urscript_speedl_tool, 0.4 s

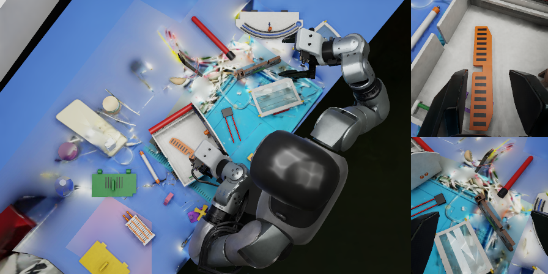R 196 1011 384, -80 60 11, 16 4 99, 82. L -22 1149 162, -63 64 44, 60 4 80, 37. Camera 1206, 0 98 18, 100 0 0

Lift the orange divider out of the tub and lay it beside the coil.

speedl(in_tool([0.000, 0.000, 0.000, 0.00, 0.00, 0.00]), a=5) # right
rq_move(0) # right
speedl(in_tool([-0.001, -0.007, 0.027, -0.01, 0.00, -0.02]), a=5) # left
rq_move(137) # left
